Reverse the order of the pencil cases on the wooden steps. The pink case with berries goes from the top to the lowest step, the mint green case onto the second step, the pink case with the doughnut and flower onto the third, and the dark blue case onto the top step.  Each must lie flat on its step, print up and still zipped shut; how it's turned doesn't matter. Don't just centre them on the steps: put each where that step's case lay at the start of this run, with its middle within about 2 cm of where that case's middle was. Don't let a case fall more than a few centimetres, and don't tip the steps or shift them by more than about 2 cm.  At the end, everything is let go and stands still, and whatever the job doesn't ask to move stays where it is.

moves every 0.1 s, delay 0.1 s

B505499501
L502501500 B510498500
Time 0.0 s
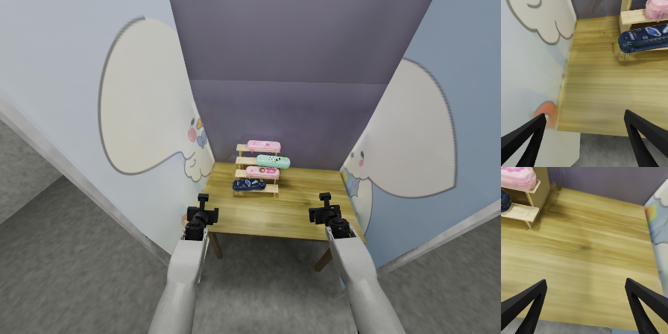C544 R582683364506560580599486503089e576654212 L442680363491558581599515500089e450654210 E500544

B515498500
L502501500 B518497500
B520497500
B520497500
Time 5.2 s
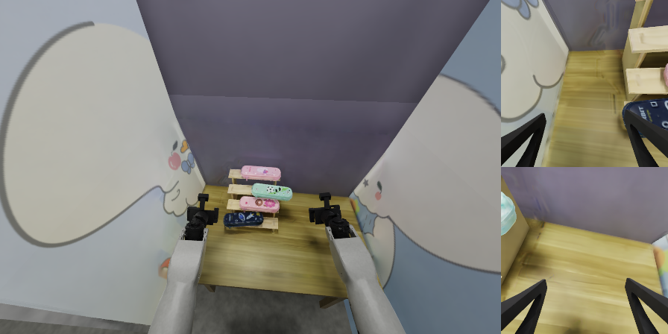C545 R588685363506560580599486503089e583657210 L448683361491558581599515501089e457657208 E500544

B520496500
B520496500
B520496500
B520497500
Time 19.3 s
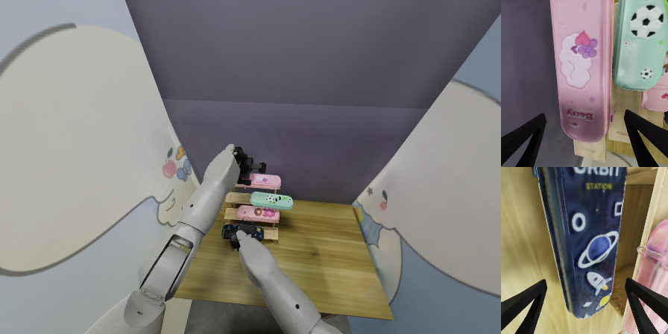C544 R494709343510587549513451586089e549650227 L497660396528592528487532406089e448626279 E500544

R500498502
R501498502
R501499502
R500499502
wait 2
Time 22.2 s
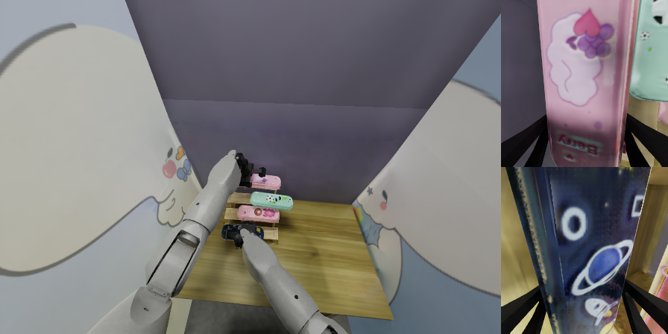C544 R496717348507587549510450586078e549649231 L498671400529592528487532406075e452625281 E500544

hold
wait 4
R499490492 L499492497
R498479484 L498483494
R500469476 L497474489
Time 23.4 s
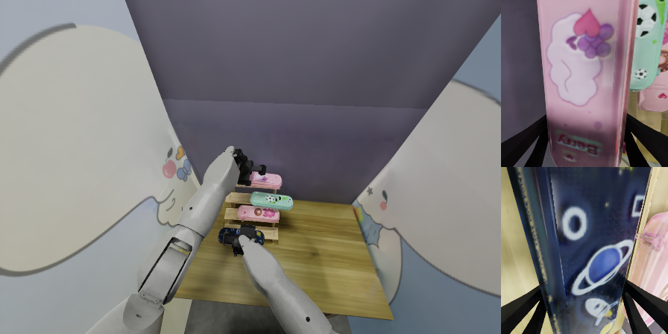C544 R496702335507587548510451587078e556652221 L497660394528592528486533407075e447628277 E500544

R525475484 L486498479499497500490
R519476482 L484502479500497500490
R523476485e509501477 L482503480500496500490
R520483492e503501482 L486502486
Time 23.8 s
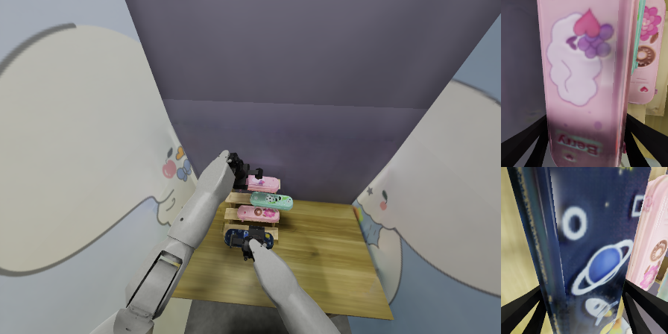C544 R506692330507587548510451587078e561653213 L492660386527592529489533406075e441632270 E500544

R519483491 L486504486500497500490
R515481485 L484504484501497499490
R523472489e507500483 L483503481501497499490
R519482494e499499485 L486505486
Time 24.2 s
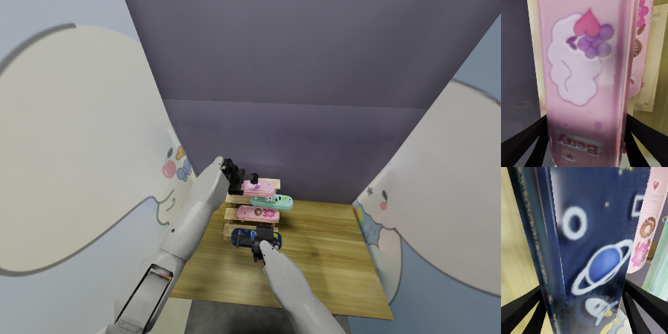C544 R514684326506587549510451587078e564653207 L487661379527592529492532406075e436635264 E500544

R518482497 L485506485500497500490e482503485
R512476497 L485504483500497500490e480504483
R519468502 L483502481501497500490
R518475506e502500501 L486505486
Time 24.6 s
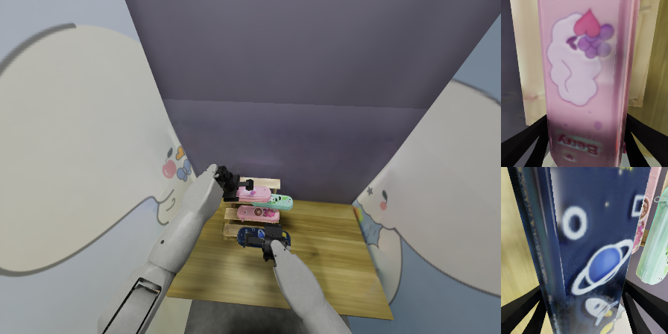C544 R521676324506588547510452587078e565653204 L481664373525592530495532405075e430637257 E500544

R518476511e499500507 L487506485500497500490
R513475512 L487508482500496499490
R513469515 L486506480501496499490
R510474515 L489505486
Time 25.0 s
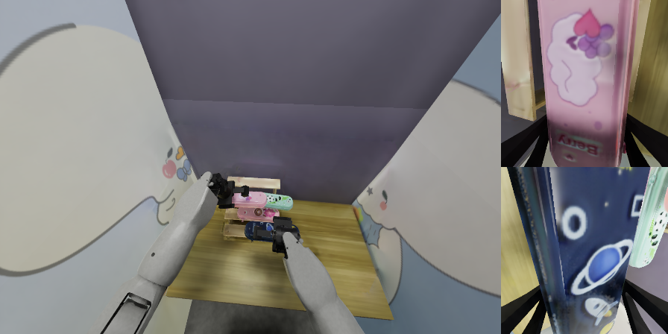C544 R529668327507588547510452587078e567653207 L476667366524592531499532405075e426639250 E500544

R512476520 L488508485500497500490
R511478521 L489510483501496500490
R512473526 L489509479501496500490
R510478522 L492509484
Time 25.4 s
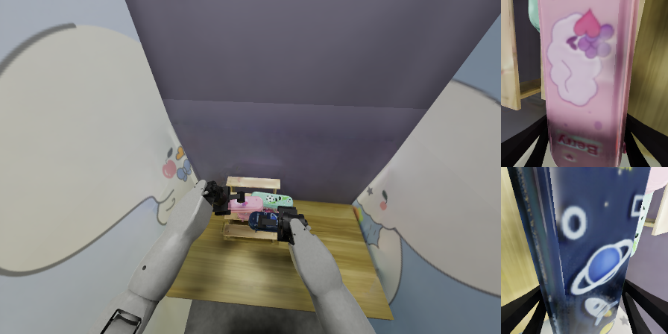C544 R533659334507588547510452587078e567653215 L472670360523592533503533406075e423641243 E500544

R507480523e493498522 L492511485500497500490
R506481525e491496526 L493511485501496500490
R504479529 L493513480501496499490
R503480525 L495512484
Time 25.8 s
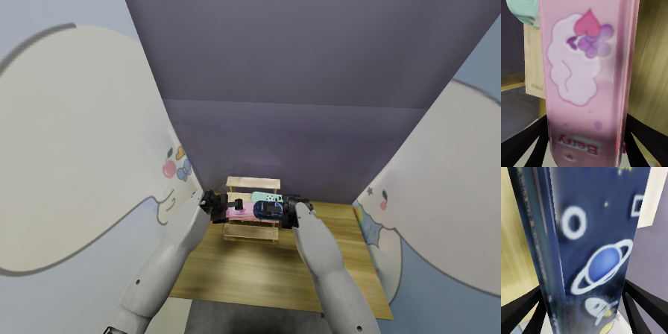C544 R537653343508588547510452587078e566652225 L470675353522592534506533406075e421642235 E500544

R498484528 L498514485500497500490
R492490531 L501514485501496500490
R489493536 L502516482501495500490
R492490527 L501513485500497500490
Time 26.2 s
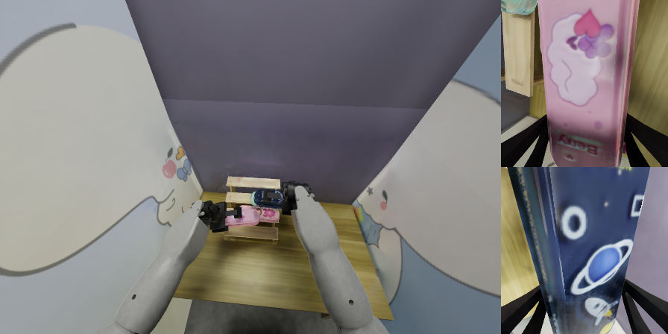C544 R538649354508588548511452587078e564650236 L468681347520592535510533406075e420644227 E500544

R488494526 L504514486500497500490
R483504527 L505515487501496500490
R479511531e495490526 L506518485501496500490
R484503522e502492521 L505514487
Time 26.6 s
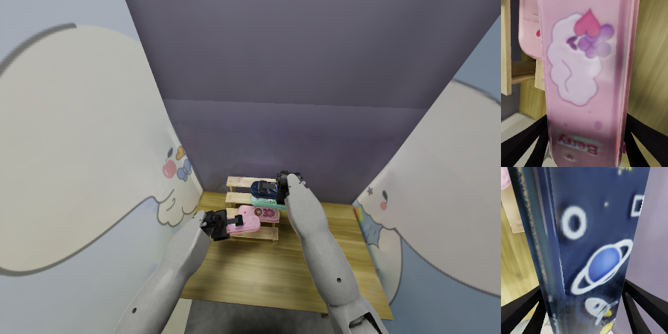C544 R533649364508587548510451587078e560647245 L469687342518592536515534407075e422645221 E500544

R485501523 L504516487500497499490
R485507527 L504518489501496500490
R479514529 L505522487500496500490
R482507519e500491519 L505517489499497499490
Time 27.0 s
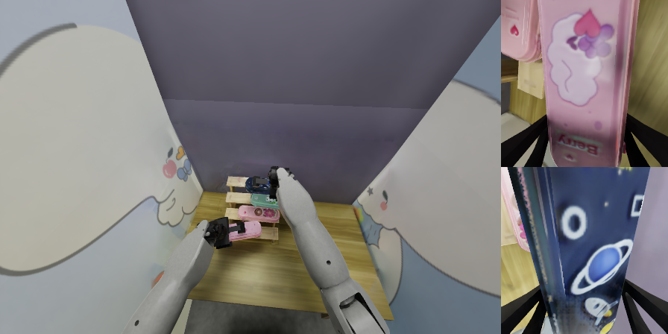C544 R528653374508587549510451586078e559644252 L471694337517591537518534408075e424647215 E500544

R482505520e505491520 L504517492
R488508524 L504517495500497500490
R495511526 L505515497
R491508519 L504513496500498500490
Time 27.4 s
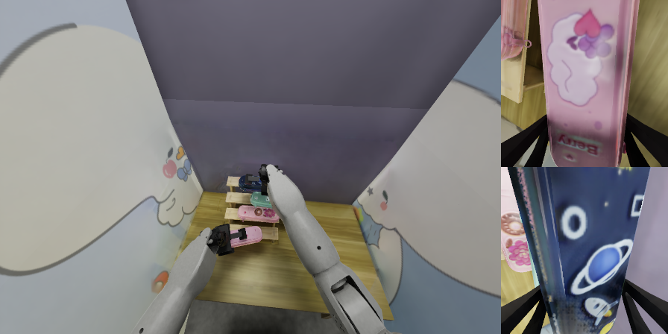C544 R521657382508587549509451587078e557640259 L472702333516592536521533408075e427648211 E500544

R489506514e503492514 L503510500
R493505512e508494513 L502508504
R500504512 L502506507
R507504512 L502503507
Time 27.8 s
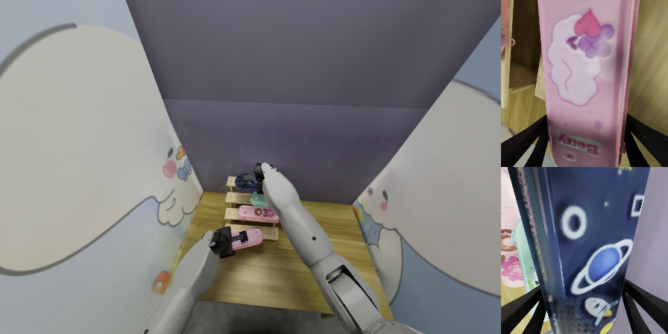C544 R516661386506587548509451587078e557638264 L472706333515592536523532408075e429649211 E500544

R503504508 L502501507
R499503506e506497506 L502502506
R499503507e507497507 L502503506501499500490
R501501509 L503502506
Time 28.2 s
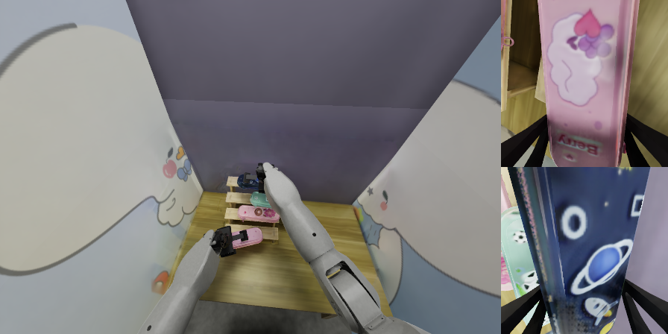C544 R517664389507587548510451587078e557637265 L473708334515592536523532408075e430649212 E500544

R503500507 L502501504
R501499504 L502499504
R499498502 L501498503
R500497502 L500498503
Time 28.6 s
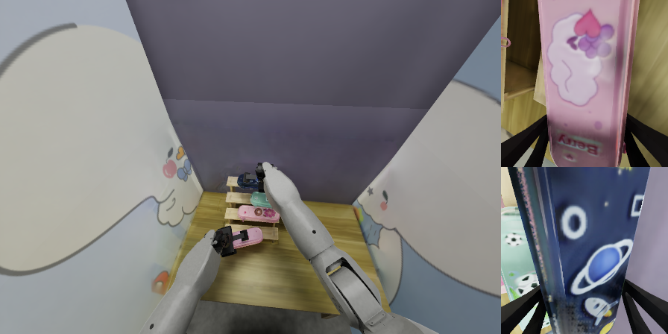C544 R518664390507587548510451587078e558636267 L473709335515592536524532408075e431649212 E500544

R500497502 L501497503
R500498502 L501497503
R499498502 L501498502
R500499501
R500499500
hold
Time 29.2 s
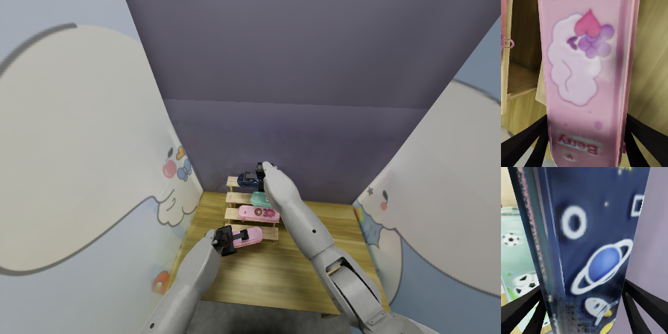C544 R518664391507587549510451586078e558636267 L473709335515592537524533409075e431649213 E500544

hold
R501505505 L500504505
R502511510 L500508510500499499490
R504514513 L500511513500498499490
R503514513500499500490 L501512512500498499490
R500512511e504494510 L501512512500498499490
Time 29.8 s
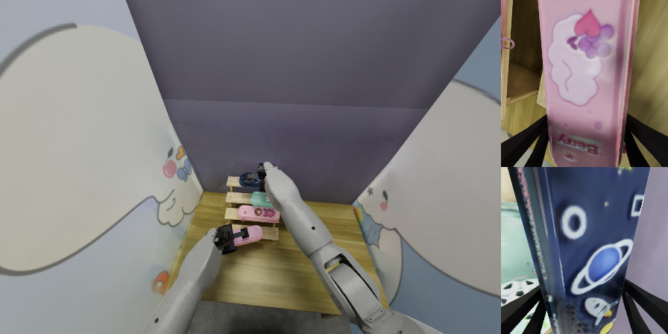C544 R520668395508587549510450586078e558635269 L473712339514592538525533409075e434650215 E500544

R500511510e505493510 L501511513500498499490
R502505507 L500506509
R505501504 L500502504
R503502500 L500501505
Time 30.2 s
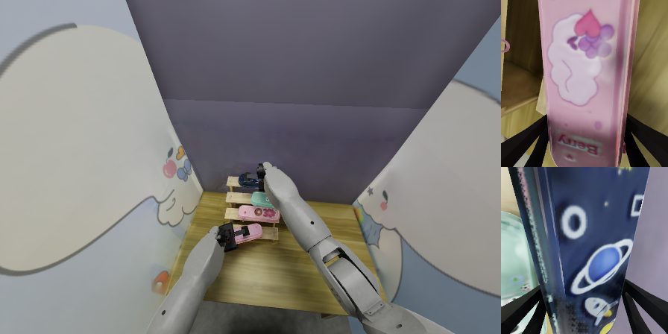C544 R518671398506587550509450586078e558633271 L474715343513592538527534410075e437650219 E500544

R501501500 L500503508
L501502511
L502501510
L502502508
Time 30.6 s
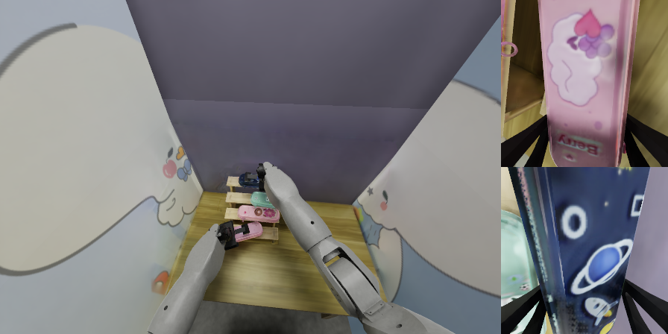C544 R519671398506587549509450586078e558633272 L474716345513592538527533410075e438650221 E500544

Re507498503 L501502507
Re508498504 L501502507
R503499501 L501502507
L501502505
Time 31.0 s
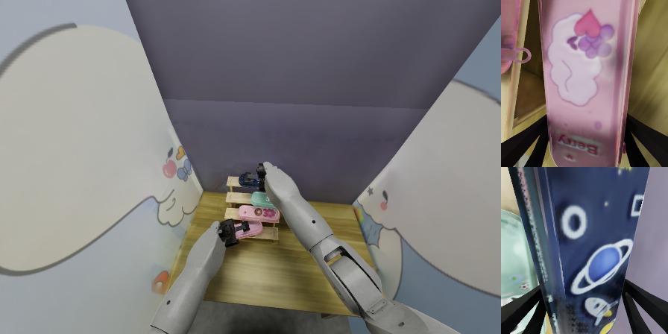C544 R519671398507587549509450586078e560632272 L474716348513591538528534410075e439650224 E500544

L500502502
R499502499 L500502500
L500502499
hold
hold
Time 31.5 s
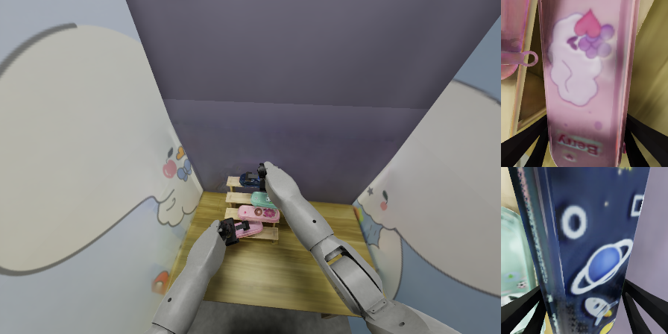C544 R520671398507587549509450586078e560632272 L474716350514591538528534410075e439650225 E500544

hold
hold
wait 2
R500500500500500500514 L500500500500500500516
R500500500500500500513 L500500500500500500516
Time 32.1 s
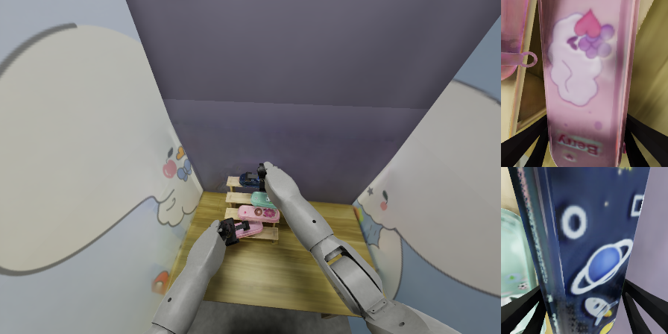C544 R519671398507587550509450586078e560632272 L474716350514591538528534410075e439650225 E500544

R501499500500500500511 L500500500500500500515
hold
hold
hold
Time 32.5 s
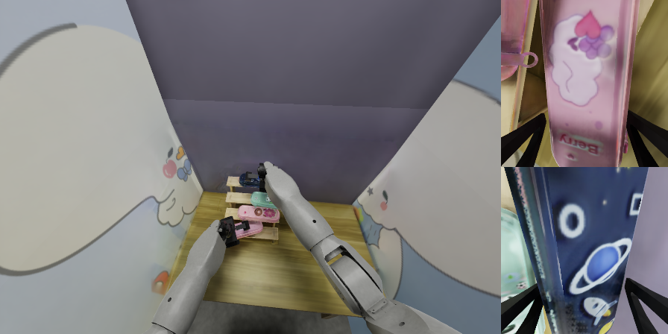C544 R519671398507586550509450586088e560632273 L474716350514591538527534410089e439650225 E500544

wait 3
R499494495 L500492496
R499487490 L500483493
R499479487 L501474491
R500477485 L499472489
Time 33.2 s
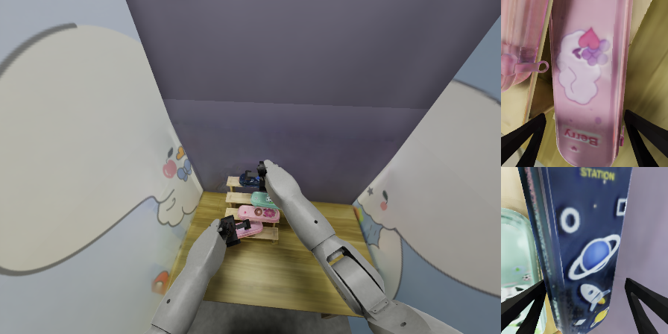C544 R519666396506586550509450586088e562633272 L476711349515591539528534410089e438650224 E500544

R505480479 L504472486500501502500
R510482475501500501500 L511470484501503504500
R512487475501500502500 L514473484502504504500
R518504474500501503500 L519480485503506505500
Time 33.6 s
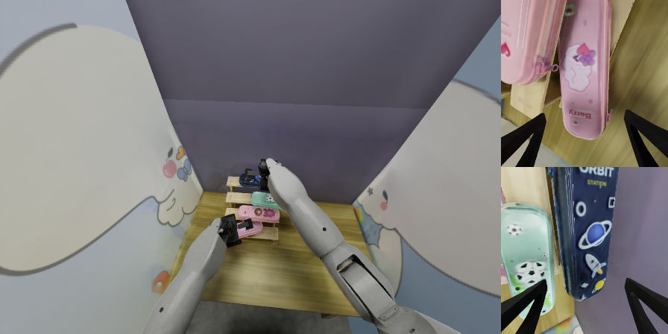C544 R520657388505586551509449586088e567636268 L479700344514591539524535410089e434650221 E500544

R521515473500501504500e509520466 L523488485504508507500
R523522470500501505500e509522460 L527491484504509507500
R514520477499500503500 L518493490503505504500
R512520477499499503500 L518491491503505505500e505502497
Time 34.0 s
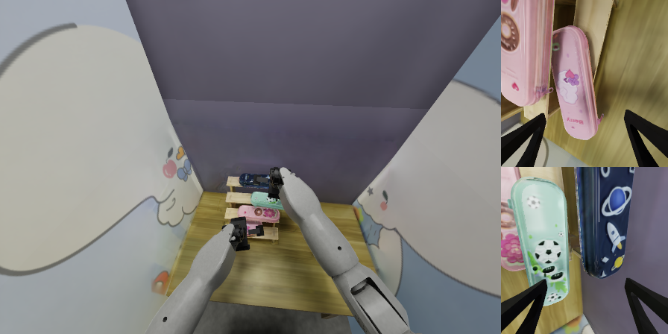C544 R528660379501586552514449585088e572642257 L490695338511590542511541410089e433649219 E500544

R515516480500500504500 L520490491504507507500e506502498
R517514480501501504500 L526491489503508506500
R516518480500500503500 L527492489502507503500
R511520487 L516493494503505504500
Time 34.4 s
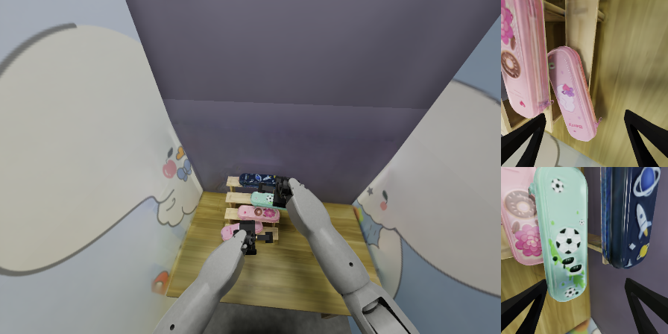C544 R532665372496585552516449584088e576646248 L498693333508589545499545411089e434650218 E500544

R505517495e496504489 L510492497503503504500
R503514500e493502494 L507494497502503503500
R501510502500501501500 L507496497501502502500
R501509501 L505497497501502502500e506502497
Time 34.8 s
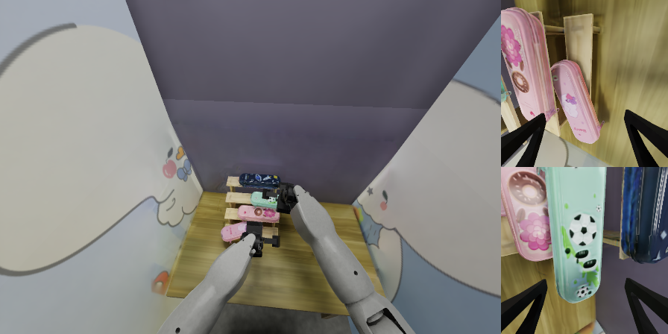C544 R536671370495585552517449585088e577648243 L503691332507588547493548412089e435650219 E500544

R502509501 L504497498e507502496
R502510500 L507497497501502501500
R501511499 L508497495501502501500
R501509499499500501500 L505498496501502502500
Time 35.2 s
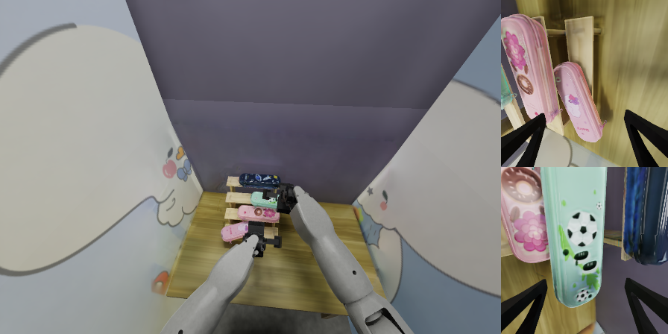C544 R536674371496585552517449584088e576648243 L504690331506587549490549413089e436650218 E500544

R500506499 L502498498
R500503499
R500502499
hold
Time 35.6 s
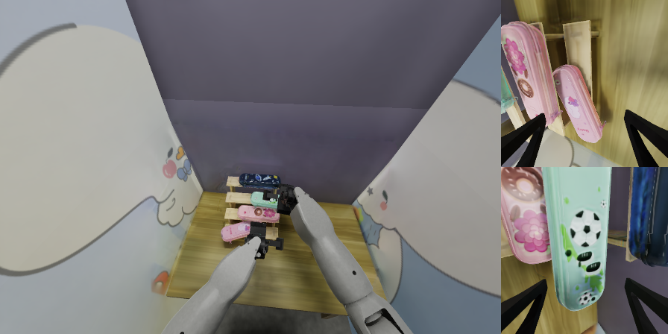C544 R537675371495585552517450585088e576648242 L506690330505587549488549414089e436650218 E500544

R500510502
R501516505499500501500
R501516504
R501511505
R501508506
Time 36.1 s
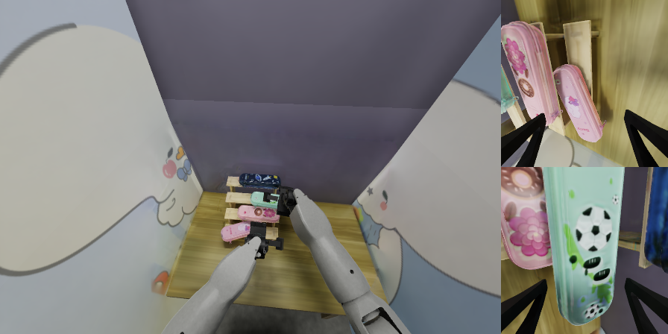C544 R537681372494586551518451585088e575648242 L506689330505587549488549414089e436650218 E500544

R500507506
R500503504
R501501505
R501504505
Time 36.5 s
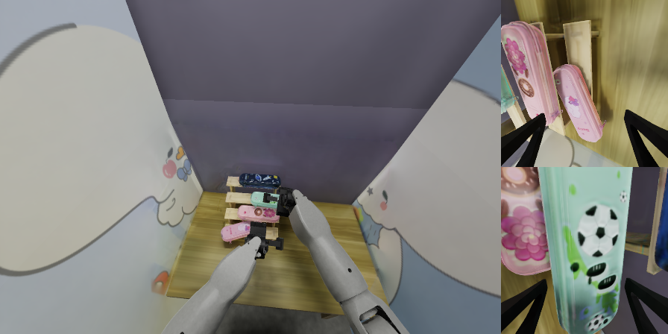C544 R537684373494586551518451585088e574648243 L506689330505587549488549414089e436650218 E500544

R501505506
R501505506
R500503504
R500501503
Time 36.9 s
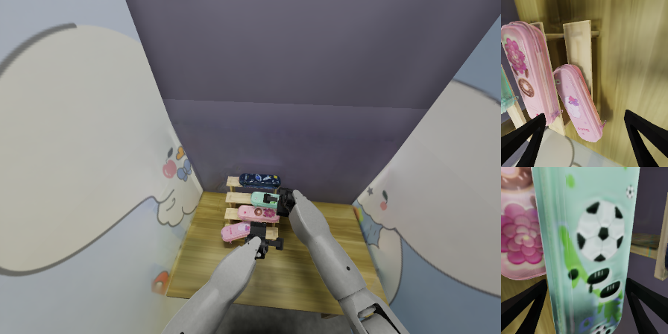C544 R537687374494586551518451585088e573648244 L506689330505587549488549414089e436650218 E500544

R500498502
R500498502
R500498502
R500498502
R500498501
hold
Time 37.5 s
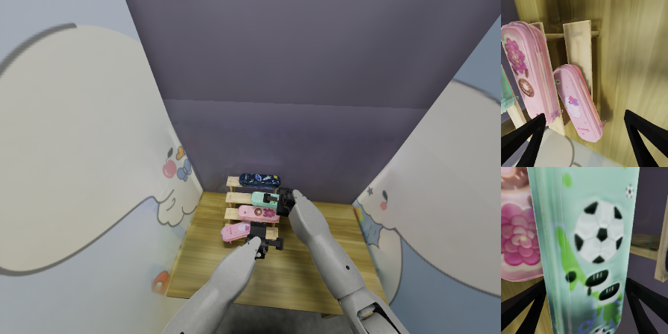C544 R537687375494586551518451585088e573648244 L506689330505587549488549414089e436650218 E500544

hold
hold
R500500500500500501460
R500500500500500500460
R500500500500500500460
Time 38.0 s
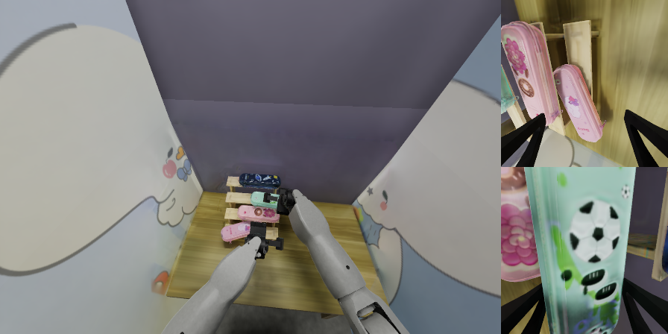C544 R538686375494586551518451585079e573648244 L506689330505587549488549414089e436650218 E500544

R500500500500500500460
R500500500500500500460
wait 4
R499492493 L500500500
R499484486 L499501500
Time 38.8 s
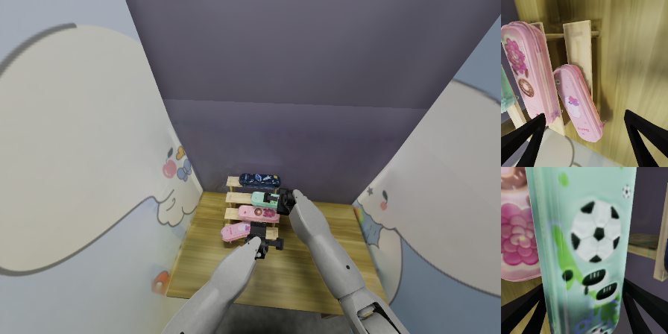C544 R537686375494586550518451585078e573648244 L506689330505587549488549414089e436650218 E500544

R499475480
R500473476
R502484482
R505480488501501499490
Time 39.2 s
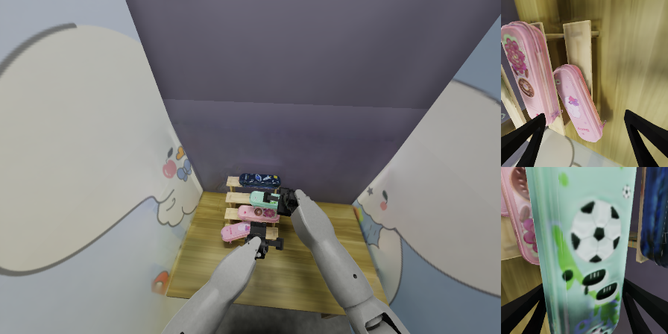C544 R536677368493586551518451585078e576649240 L506689330505587549488549414089e436650218 E500544

R508473489502502499490
R507469492503502500490 L499501500
R508468498504502500490 L505499507
R512468501503502499490 L510498515e516502511
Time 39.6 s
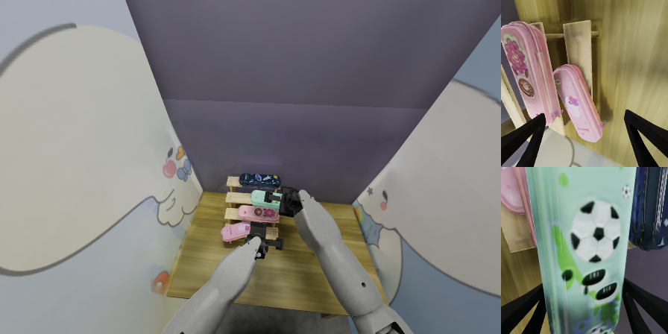C544 R537668363494585552519450585078e579649238 L506689330505587549488549414089e437650219 E500544

R515463504504503499490 L514497520e520502516
R517460506505504499490 L521493525
R516459506505504499490 L522492529
R514463503504503499490e500498507 L521491531
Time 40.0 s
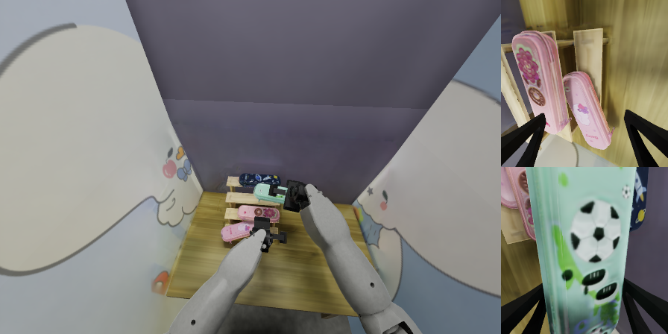C544 R542656363497584554522448582078e582648239 L511689338505587549488549414089e443651225 E500544

R522474504506505499490e497501496 L523492531
R526485503508507499490 L522495529
R522494500507506499490 L519497526
R515502496503504499490 L514497518
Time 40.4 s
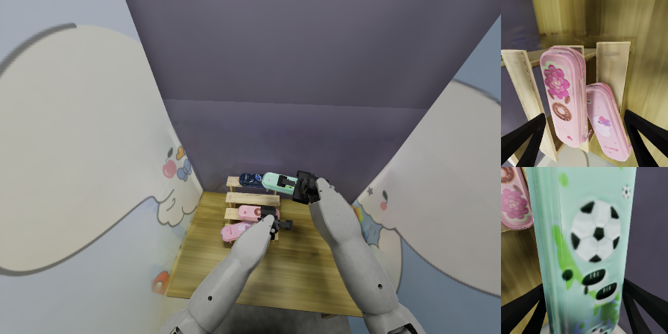C544 R552645366503578562528440575078e582648240 L518687349505587549488549414089e451650235 E500544

R512506498502503499490e490505487 L509502512
R512508500503503499490e486505487 L505507509
R509508501503503500490 L502510507
R504510498501501500490 L501508506
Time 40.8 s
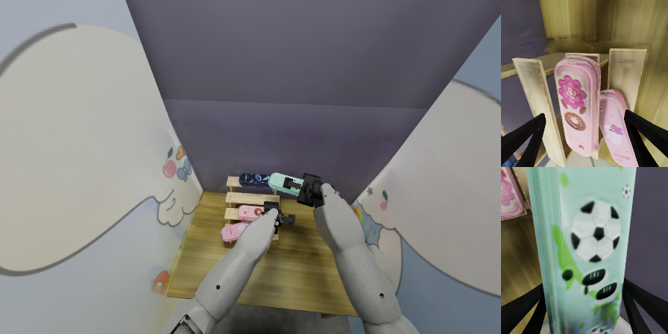C544 R558648366507576565531437571078e580650235 L521687354505587549488550414089e456649239 E500544

R505508499501501500490 L502506505
R505507500501501500490e491503492 L503503506
R506506500502501499490e489503493 L503503506
R504505500 L502503506
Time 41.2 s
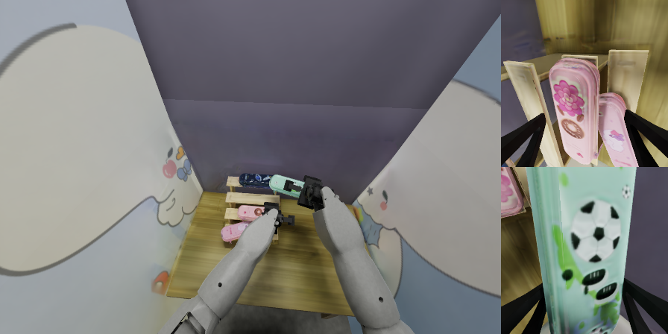C544 R559651366508575566531436570078e579650232 L521690356505587549488549414089e457649240 E500544

R503505499501501500490 L501503505
R502503500 L502501503
L501500502
hold
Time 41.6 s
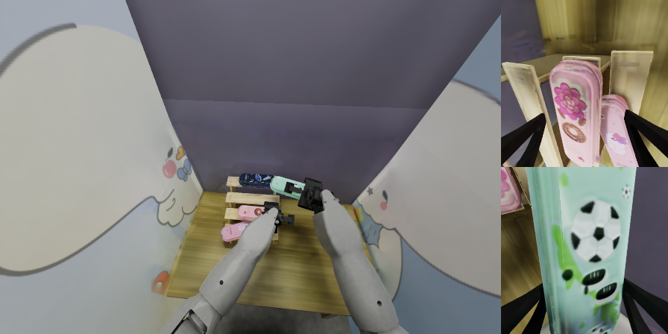C544 R560653365509575566531435569078e577651230 L522691357505587549488549414089e458648241 E500544

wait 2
L501509505
L502518510
L502522507499499500500
L502520503
